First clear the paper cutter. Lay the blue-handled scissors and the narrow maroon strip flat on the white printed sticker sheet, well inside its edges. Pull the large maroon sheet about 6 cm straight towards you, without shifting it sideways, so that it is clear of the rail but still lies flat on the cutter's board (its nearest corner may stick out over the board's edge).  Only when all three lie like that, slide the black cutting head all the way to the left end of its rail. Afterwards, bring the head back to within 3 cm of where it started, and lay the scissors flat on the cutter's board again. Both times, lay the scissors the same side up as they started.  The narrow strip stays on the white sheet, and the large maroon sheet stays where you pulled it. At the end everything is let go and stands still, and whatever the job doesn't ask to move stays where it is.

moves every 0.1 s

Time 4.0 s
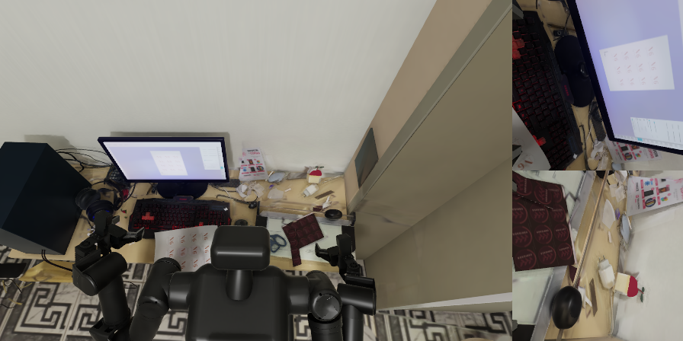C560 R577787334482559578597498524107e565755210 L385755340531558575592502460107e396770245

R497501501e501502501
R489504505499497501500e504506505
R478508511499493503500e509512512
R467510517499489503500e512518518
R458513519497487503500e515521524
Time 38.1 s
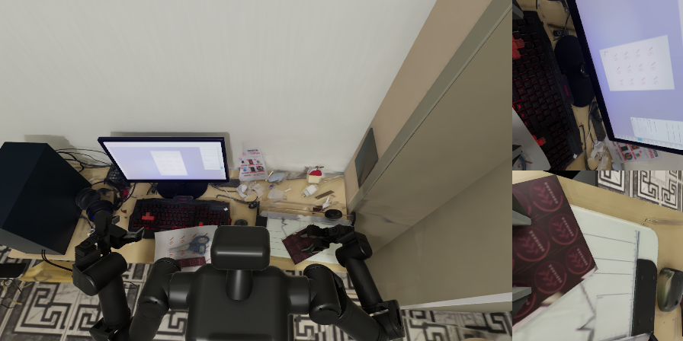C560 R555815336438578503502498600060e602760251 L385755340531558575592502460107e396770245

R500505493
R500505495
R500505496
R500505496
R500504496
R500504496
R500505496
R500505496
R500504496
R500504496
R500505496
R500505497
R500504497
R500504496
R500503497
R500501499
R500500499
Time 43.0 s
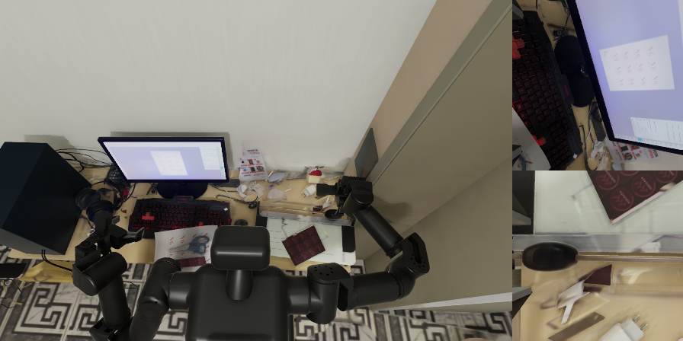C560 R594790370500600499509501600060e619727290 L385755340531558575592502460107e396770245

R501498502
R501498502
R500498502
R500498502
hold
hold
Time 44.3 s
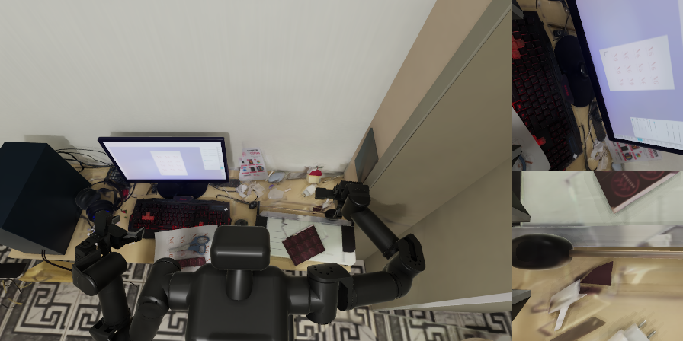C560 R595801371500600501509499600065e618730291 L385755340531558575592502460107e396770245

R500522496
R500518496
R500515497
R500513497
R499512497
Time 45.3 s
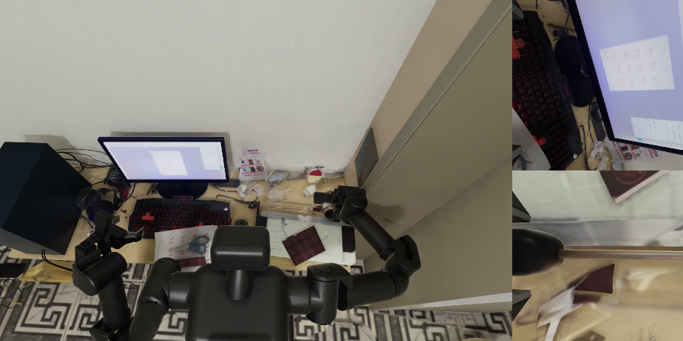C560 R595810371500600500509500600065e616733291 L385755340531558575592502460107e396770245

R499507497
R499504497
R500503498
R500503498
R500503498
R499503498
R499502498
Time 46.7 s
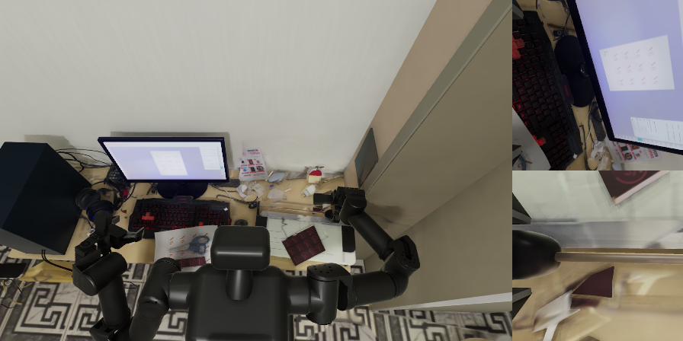C560 R595812370500600500509500600061e616734291 L385755340531558575592502460107e396770245

R500500500500500500491
R500500500500500500491
R500500500500500500491
R500500500500500500491
R500500500500500500491
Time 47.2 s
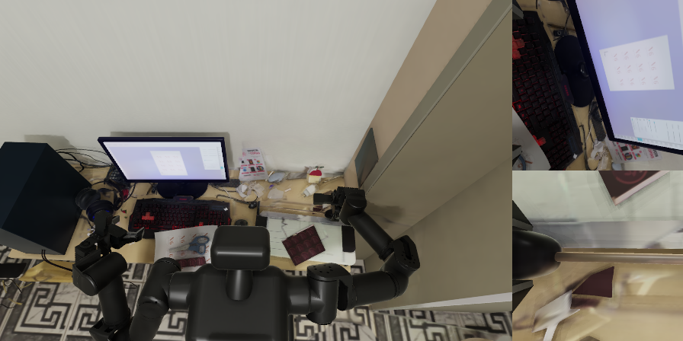C560 R595812370500600500509500600047e616734291 L385755340531558575592502460107e396770245

R500500500500500500491
R501500501501500500491
R501500501501500500495
R500500500500500500495
R485499502500500500495
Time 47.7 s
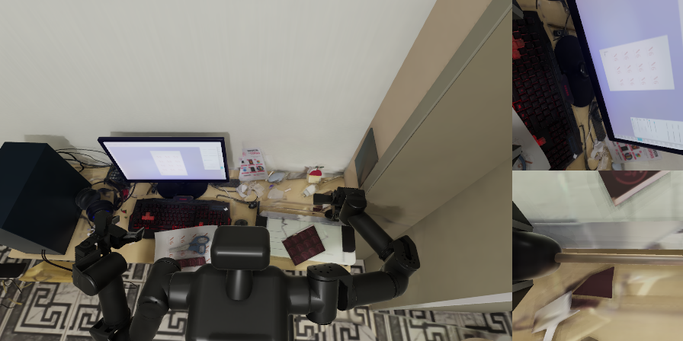C560 R595812370500600500509500600046e616735292 L385755340531558575592502460107e396770245

R471499505500500500506
R459500506
R469499505
R469499505
R466499505
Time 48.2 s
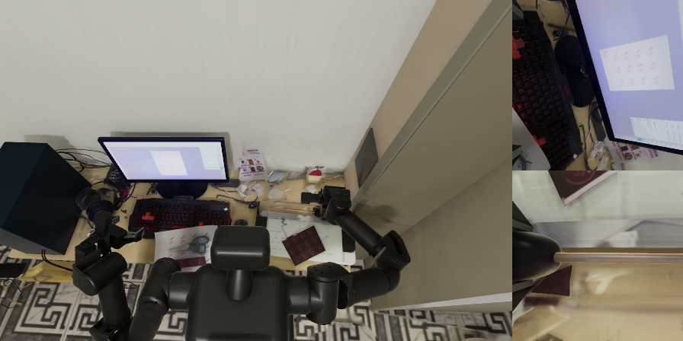C560 R580812372501600500510500600046e612740297 L385755340531558575592502460107e396770245

R459499506
R469499505
R469499505
R465499505
R459499506
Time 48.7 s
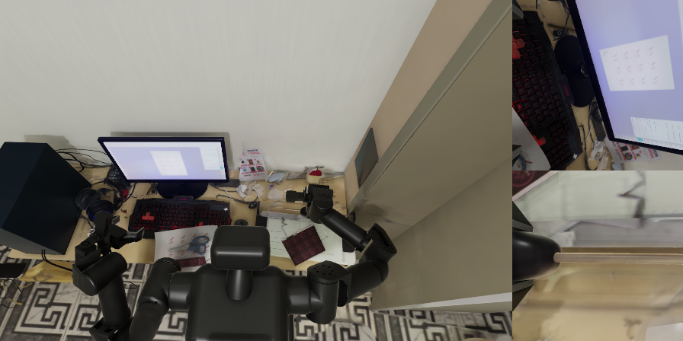C560 R566812374501600500510500600046e606745303 L385755340531558575592502460107e396770245

R470499504
R470499504
R466499505
R460499506e480500526
R470499504e486495521
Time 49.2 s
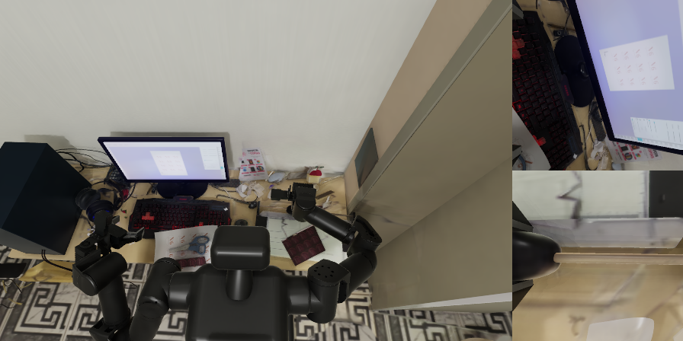C560 R548812376500600500510500600046e596748313 L385755340531558575592502460107e396770245

R472499504
R467499505
R461499506
R471499504
R476499503
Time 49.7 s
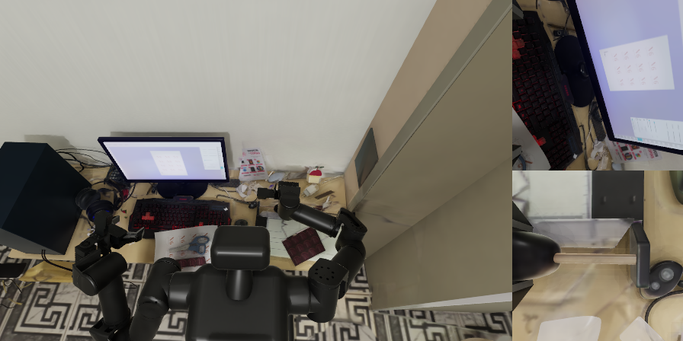C560 R533812377500600500509500600046e586749321 L385755340531558575592502460107e396770245

R478499503e485495515
R478499503e485494515
R483499503
R486499502
R489499501
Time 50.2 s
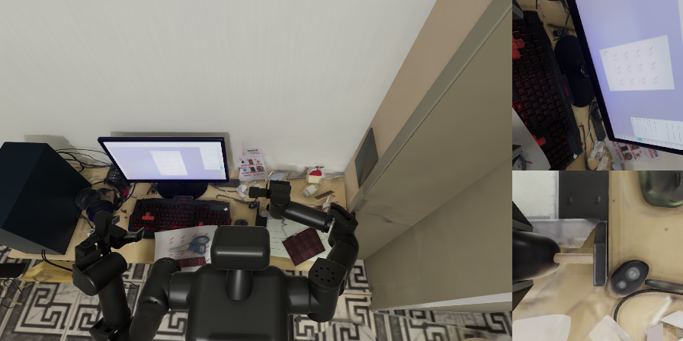C560 R524812378500600500509500600046e580748326 L385755340531558575592502460107e396770245

R491499501
R492499501
R493499501
R494499501
R496499500
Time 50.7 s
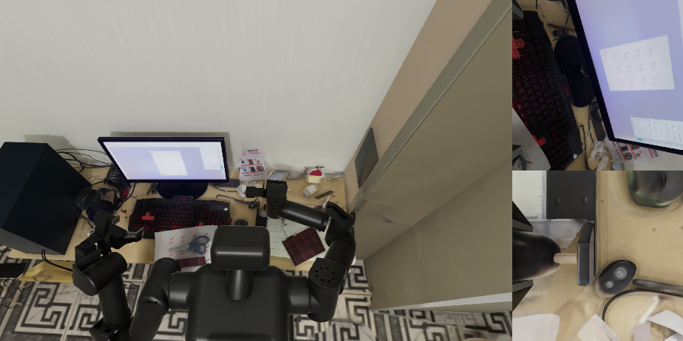C560 R521812379500600500509500600046e577748327 L385755340531558575592502460107e396770245

R496499500
R495499501
R495499501e497494505
R498499500e499494504
hold
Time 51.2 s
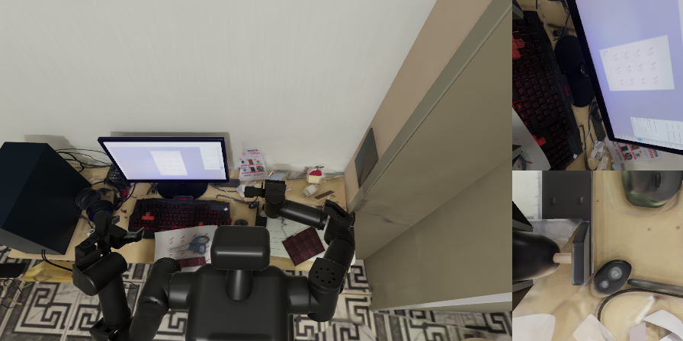C560 R520812379500600500509500600046e577747328 L385755340531558575592502460107e396770245

hold
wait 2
R514499498
R529499496
R539499496
R529500497
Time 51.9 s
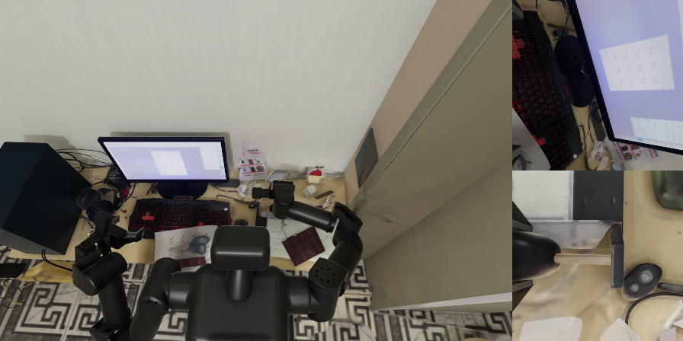C560 R530812377500600499508501600046e585746324 L385755340531558575592502460107e396770245

R529500497
R533500495
R540500495
R530500496
R530500496
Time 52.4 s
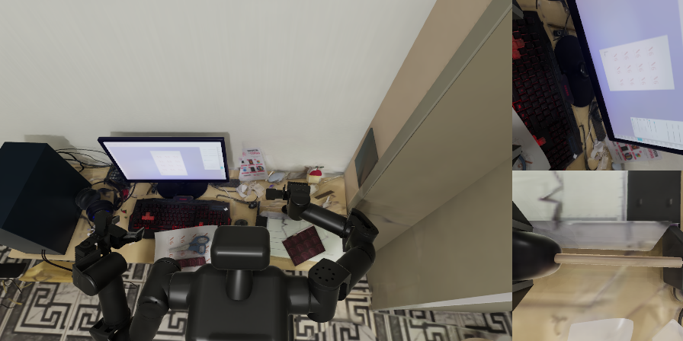C560 R545812376500600500508500600046e596744317 L385755340531558575592502460107e396770245

R533501495
R540501495
R530501496
R531501496
R535501495
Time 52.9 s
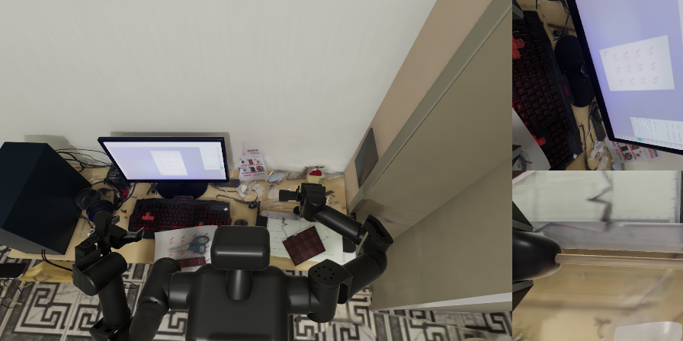C560 R559812374499600500508500600046e604741309 L385755340531558575592502460107e396770245

R541501494
R531501496
R532501496
R536501495
R541501494
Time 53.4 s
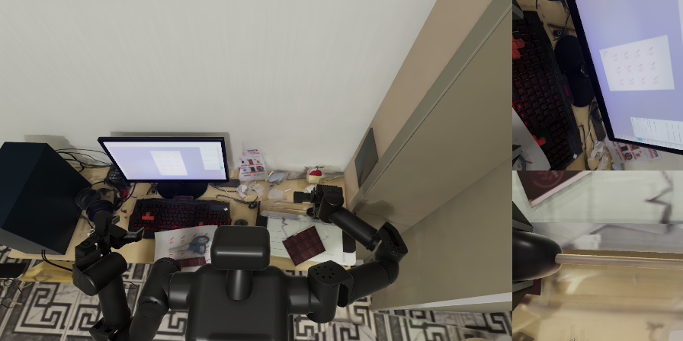C560 R573812373499600500508501600046e611736301 L385755340531558575592502460107e396770245

R533501496
R528501496
R525501497
R524501497
R520501498
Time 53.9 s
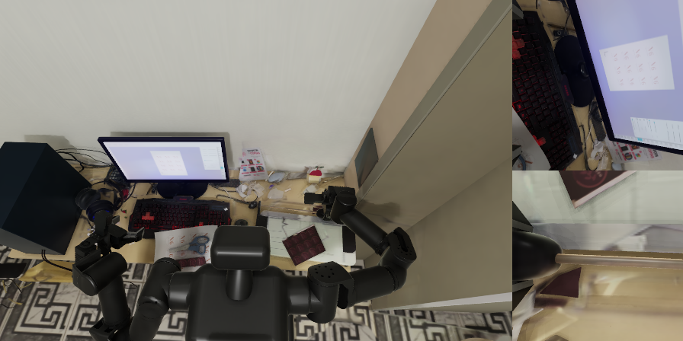C560 R586812371499600499508501600046e615732296 L385755340531558575592502460107e396770245

R517501498
R514501499
R513501499
R511501499
R511501499
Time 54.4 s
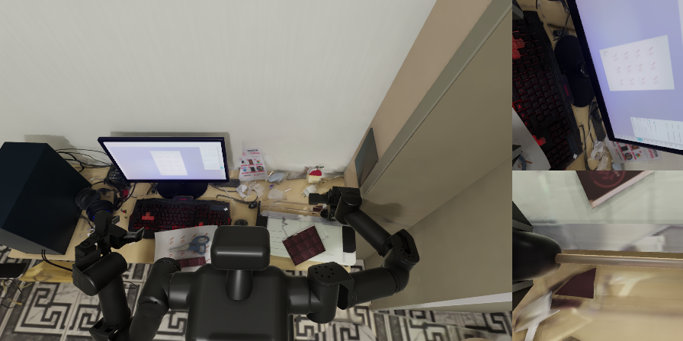C560 R590812371499600499508501600046e616731294 L385755340531558575592502460107e396770245

R510501500
R510501500
R510500500
R508500500
R506500500
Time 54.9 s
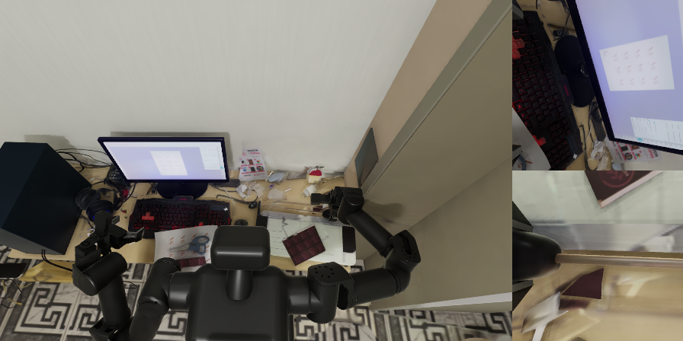C560 R592812370499600499508501600046e616730294 L385755340531558575592502460107e396770245

R505500500
R505500500
R504501501
R504501501
R503500500
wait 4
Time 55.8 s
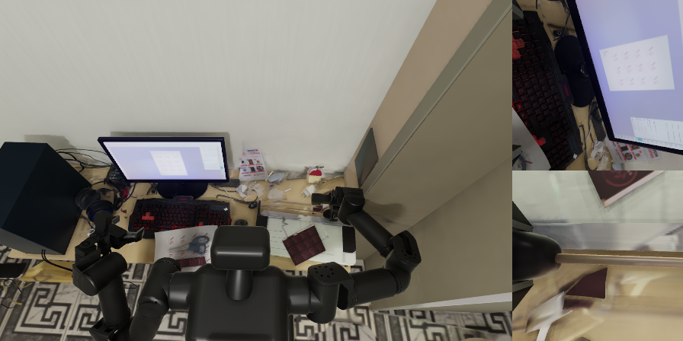C560 R593812370499600499509501600046e617730293 L385755340531558575592502460107e396770245

R501500501500500500540
R500500501500500500540
R499500499500500500540
R498500499500500500533
R498500499500500500521
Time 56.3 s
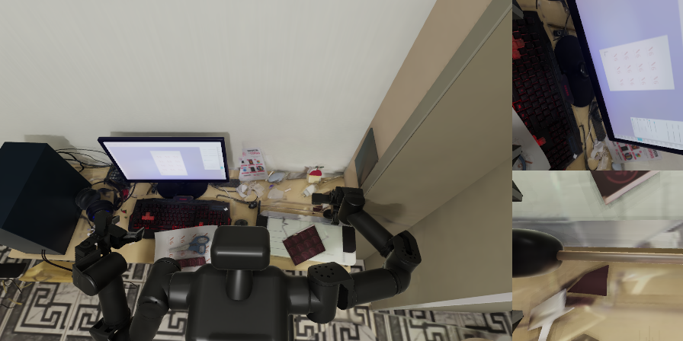C560 R594812371500600500509500600100e617730293 L385755340531558575592502460107e396770245

R499501499499500500510
hold
hold
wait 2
R499484502e502495499
R498449503e505485496
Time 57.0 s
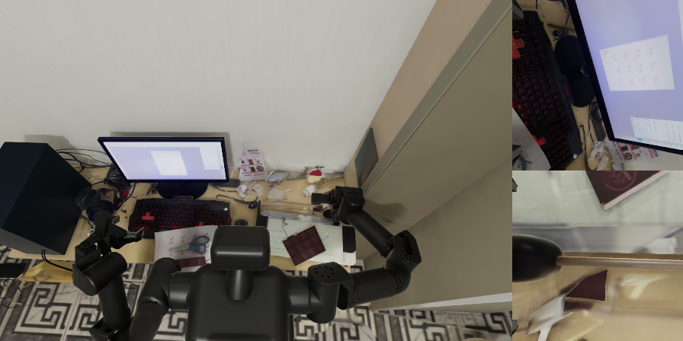C560 R593811370500600498509502600107e617730294 L385755340531558575592502460107e396770245

R498420505e508477493
R499429505504500500500e507480493
R499464503503500500500e503490496
R500490501
hold
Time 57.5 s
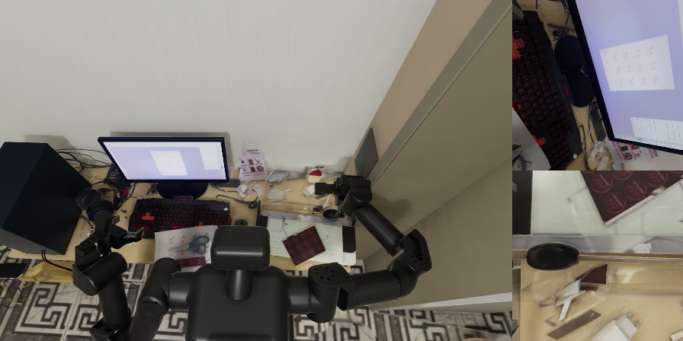C560 R592787370500600500509500600107e619724291 L385755340531558575592502460107e396770245

hold
hold
R497500502e499501502
R485505507502499503500e498504506
R469511513503498507500e495508511
R452515518504497511500e492513517
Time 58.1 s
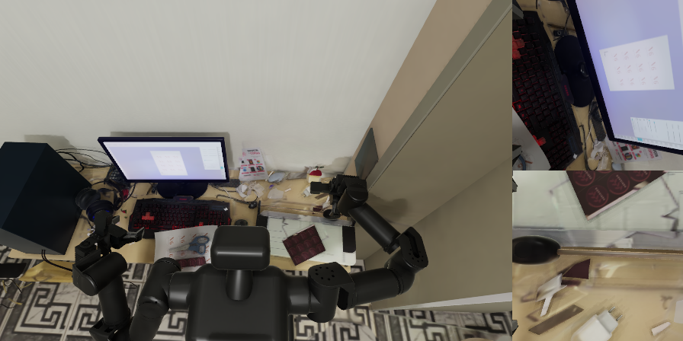C560 R583790374493600503508498600107e617726295 L385755340531558575592502460107e396770245

R438517521505497513500e488516523
R425518522505497515500e484518527
R413518520505496516500e479520532
R404516517504497517500e475520535
R396514511503497517500e470519537
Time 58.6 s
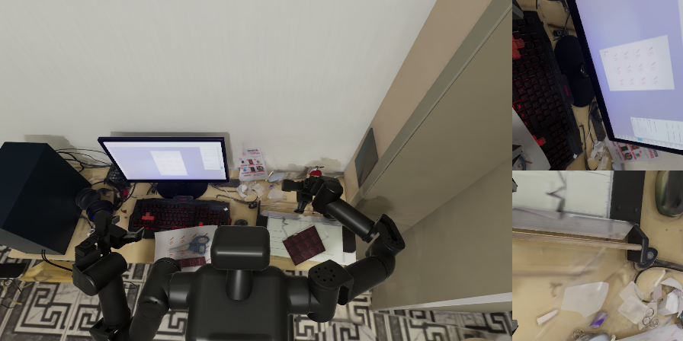C560 R541799382465593510505492600107e607735309 L385755340531558575592502460107e396770245

R392510504502497515500e465518538
R391508495501497514500e461516538
R393505486501496512500e457513536
R397504477500496509500e454511534
R401503469499496507500e450508532
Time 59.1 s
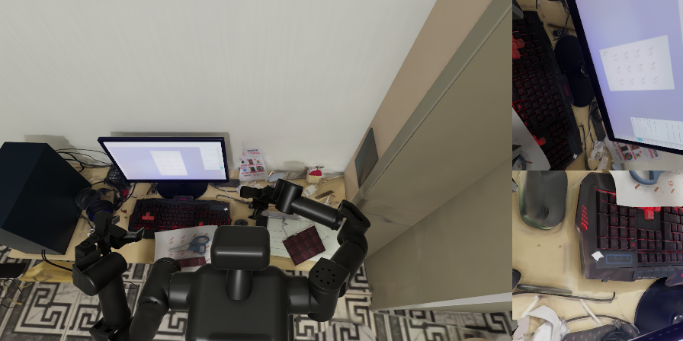C560 R492803377446584509503491600107e588742325 L385755340531558575592502460107e396770245

R410502462499495504500e449505529
R420502457499494502500e450502524
R430501453500494500500e451499520
R442502453501494498500e453497516
R452501454502494497500e456496513
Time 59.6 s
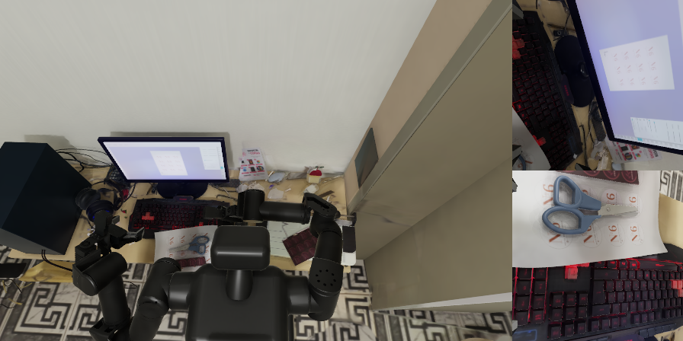C560 R452804351443582504494492599107e561743336 L385755340531558575592502460107e396770245

R462502458502494497500e461496509
R471502463502494497500e466496506
R479502470503496496500e473496504
R486501479502497497500e479496503
R492500487501497499500e489497502
